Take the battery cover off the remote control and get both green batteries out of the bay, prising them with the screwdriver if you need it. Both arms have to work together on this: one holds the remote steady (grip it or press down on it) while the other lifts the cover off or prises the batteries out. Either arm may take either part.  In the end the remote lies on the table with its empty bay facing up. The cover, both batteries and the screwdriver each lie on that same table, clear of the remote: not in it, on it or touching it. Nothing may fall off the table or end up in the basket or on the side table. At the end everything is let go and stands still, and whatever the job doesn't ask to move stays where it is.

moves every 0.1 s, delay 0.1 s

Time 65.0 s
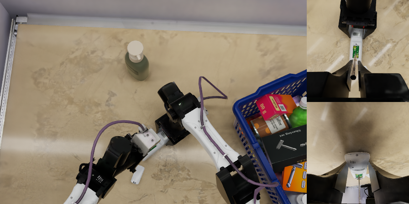C575 R514823302490599490562498421047 L499797290556565551567499426012

R526546492495500485490 L498505497
R526546492495500485490 L498505497
R526546492495500485490 L498505497
R526546492495500485490 L498505498
R526546492495500485490 L498505498
R526546492495500485490 L498504498
R526546492495500485490 L498504497
R526546492495500485490 L498504498
R526546492495500485490 L498504498
R526546492495500485490 L498504498
R526546492495500485490 L493516490494500504490
R526546492495500485490 L489525485491500506490
R526546492495500485490 L486532480488500508490
R526546492495500485490 L486533480488500509490
R526546492495500485490 L484538476487500511490
R526546492495500485490 L481542473486500512490
R526546492495500485490 L479544471485499513490
R526546492495500485490 L478546469485499514490
R526546492495500485490 L477548468484499515490
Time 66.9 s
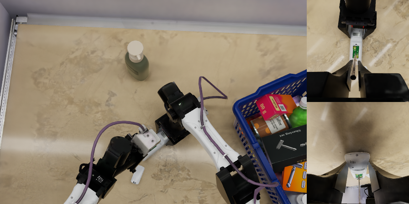C575 R514823302490599490562498421047 L499798290557565551567500426012

R526546492495500485490 L476550466483499516490
R526546492495500485490 L475551464482500517490
R526546492495500485490 L474551463482499517490
R526546492495500485490 L474550463485499519490
R526546492495500485490 L474550462487499521490
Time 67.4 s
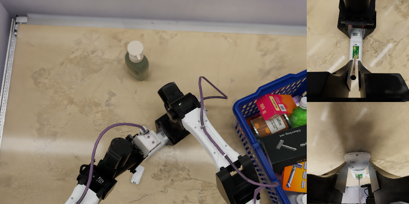C575 R514823302490599490562498421047 L499798290556564552567501425012

R526546492495500485490 L474550463487499521490
R526546492495500485490 L472549465485499519490
R526546492495500485490 L471549466483499517490
R526546492495500485490 L470549466482498517490
R526546492495500485490 L470549466482498517490
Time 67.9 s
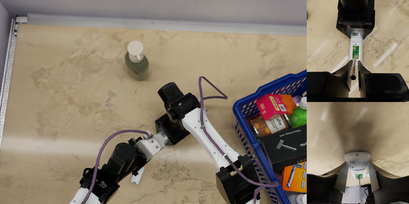C575 R514823302490599490562498421047 L500799289554564554566507425012

R526546492495500485490 L470549466482498517490
R526546492495500485490 L471549466481499516490
R526546492495500485490 L471549466481498516490
R526546492495500485490 L472547466485499518490
R526546492495500485490 L474545468490499520490
R526546492495500485490 L476544468493499522490
R526546492495500485490 L476543470496499523490
R526546492495500485490 L476540473497498522490
R526546492495500485490 L477538476498498521490
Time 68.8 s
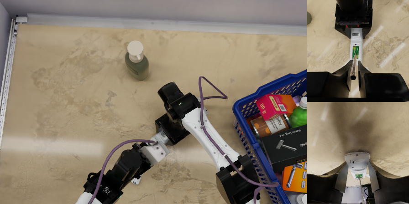C575 R514823302490599490562498421047 L501799287550563559565518426012

R526546492495500485490 L478536479499497520490
R526546492495500485490 L479534481500497519490
R526546492495500485490 L482531483504497520490
R526546492495500485490 L485528484507498520490
R526546492495500485490 L484527487506497519490
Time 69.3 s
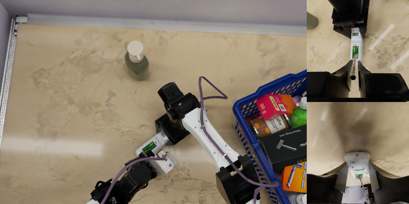C575 R514823302490599490562498421047 L503800285544559567562534429012

R526546492495500485490 L485525489506497518490
R526546492495500485490 L486523491506497516490
R526546492495500485490 L487522491507497516490
R526546492495500485490 L485521493505497514490
R526546492495500485490 L487520494506497514490
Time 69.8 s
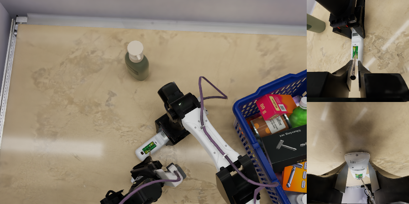C575 R514823302490599490562498421047 L505802282538554575556551435012

R526546492495500485490 L489518494508497514490
R526546492495500485490 L489517495507497513490
R526546492495500485490 L488515496504497510490
R526546492495500485490 L490509496501498505490
R526546492495500485490 L490508497499497503490
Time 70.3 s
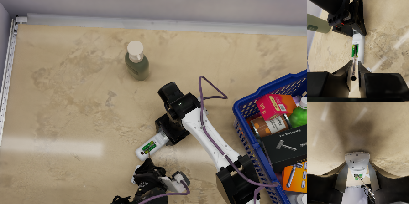C575 R514823302490599490562498421047 L505805281532549581550564441012

R526546492495500485490 L490508497498497503490
R526546492495500485490 L491508497498497503490
R526546492495500485490 L490508497498497503490
R526546492495500485490 L491507498498497503490
R526546492495500485490 L491507498498498503490
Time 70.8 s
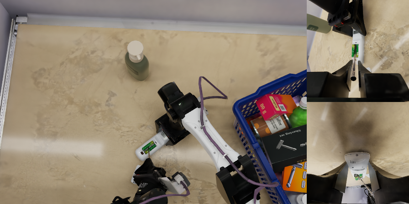C575 R514823302490599490562498421047 L505806281532549581550564442012

R526546492495500485490 L493506498497498502490
R526546492495500485490 L494506497497498502490
R526546492495500485490 L494506497497499502490
R526546492495500485490 L495504500493497500490
R526546492495500485490 L495502503488496498490
R526546492495500485490 L495500506483494497490
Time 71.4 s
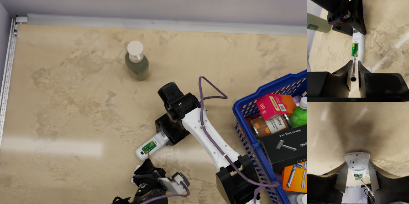C575 R514823302490599490562498421047 L505806281531550581550564442012

R526546492495500485490 L494498508480494495490
R526546492495500485490 L490499509476495492490
R526546492495500485490 L487500509474496488490
R526546492495500485490 L485501509473497486490
R526546492495500485490 L485503507472498485490
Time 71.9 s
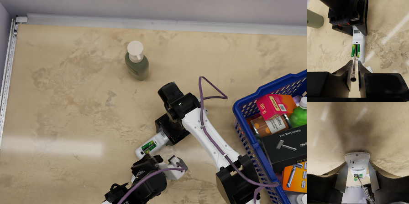C575 R514823302490599490562498421047 L504802285533563571558545433012

R526546492495499485490 L486505504475499488490
R526546492495499485490 L488507502478500490490
R526546492495499485490 L489508499482500493490
R526546492495500485490 L491508499483501494490
R526546492495500485490 L490508500480501492490
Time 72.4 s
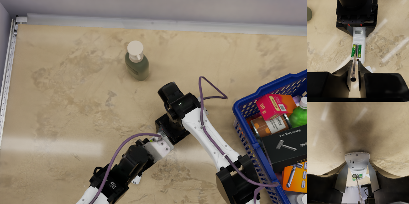C575 R514823302490599490562498421047 L500800290544569557566518427012

R526546492495499485490 L489508503476500489490
R526546492495499485490 L487509504474500487490
R526546492495500485490 L488510504473501486490
R526546492495500485490 L489511502473501485490
R526546492495500485490 L490511502473501485490
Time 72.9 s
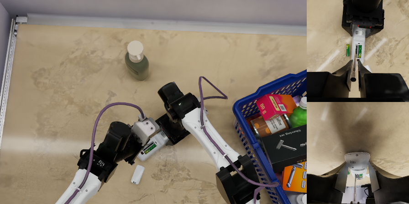C575 R514823302490599490562498421047 L497799295557572540567488427012

R526546492495499485490 L492512500474502485490
R526546492495499485490 L493512499474502486490
R526546492495500485490 L494513498475502486490
R526546492495500485490 L496513497475502486490
R526546492495499485490 L497513495478503488490
